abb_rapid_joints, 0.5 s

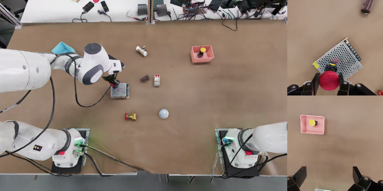R joints 0 4 0 -90 -1 89 -7, 556 -528 428, -11 -1 -99, 13 -99 -1, 85. L joints -18 -1 -20 -147 -4 147 0, 348 251 118, -1 -1 -100, -58 -82 2, 38. Camera -12 36 938, 32 2 -95, 0 -100 -2
T_ROB_R: MoveAbsJ [0.1,3.5,0.3,-90.4,-0.9,89.0,-6.8], vmax, fine, tool0;
T_ROB_R: g_MoveTo 84.8;
T_ROB_L: MoveAbsJ [-17.7,-0.6,-19.7,-147.1,-4.5,147.0,0.4], vmax, fine, tool0;
T_ROB_L: g_MoveTo 37.7;

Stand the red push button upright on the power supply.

T_ROB_L: MoveAbsJ [-17.3,-0.3,-19.7,-147.0,-2.8,147.1,-0.1], vmax, fine, tool0;
T_ROB_L: g_MoveTo 0.0;
